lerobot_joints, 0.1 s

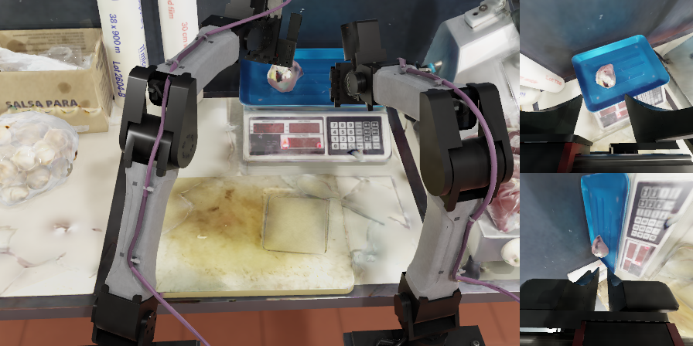R joints 11 91 69 -14 15 99, 470 -150 211, 81 -10 -57, -57 4 -82, 15. L joints -25 125 118 -21 0 0, 566 -27 228, 81 -36 -46, -41 -91 0, 87. Camera -529 59 889, 74 -5 -67, -6 -100 0
{"right_j1.pos": 10.8, "right_j2.pos": 91.0, "right_j3.pos": 68.8, "right_j4.pos": -13.9, "right_j5.pos": 14.6, "right_j6.pos": 98.6, "right_grip.pos": 17, "left_j1.pos": -24.5, "left_j2.pos": 125.0, "left_j3.pos": 118.4, "left_j4.pos": -21.0, "left_j5.pos": -0.3, "left_j6.pos": -0.2, "left_grip.pos": 100}

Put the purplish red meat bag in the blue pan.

{"done": true}
